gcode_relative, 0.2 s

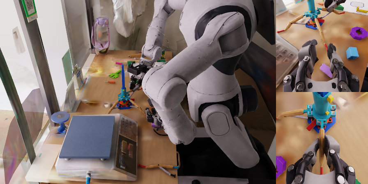R 353 -82 60, 41 57 -71, 83 -55 3, 12. L 249 119 72, 55 -80 -25, -82 -57 0, 23. Camera 245 1013 825, 6 -81 -58, -100 -7 0

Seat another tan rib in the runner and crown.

T1 G91 G1 X0.6 Y-0.3 Z-2.4 A0.0 B0.0 C0.0 S7.3
T2 G91 G1 X0.0 Y0.0 Z0.0 A0.0 B0.0 C0.0 S23.9
